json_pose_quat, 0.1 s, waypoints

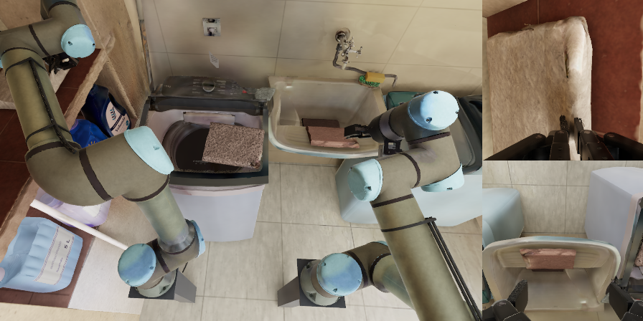R 367 -363 415, 46 1 -89, 1 100 1, 88. L 549 637 468, 1 54 -84, -3 -84 -54, 10. Camera -138 5 1059, 53 0 -85, 4 -100 2
{"right": {"position": [0.367, -0.363, 0.415], "rotation": [0.238, 0.004, 0.971, 0.005], "gripper": 0.088}, "left": {"position": [0.549, 0.637, 0.468], "rotation": [0.280, -0.960, 0.015, -0.002], "gripper": 0.010}}

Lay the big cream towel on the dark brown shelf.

{"left": {"position": [0.548, 0.622, 0.462], "rotation": [0.273, -0.962, 0.015, -0.003], "gripper": 0.000}}
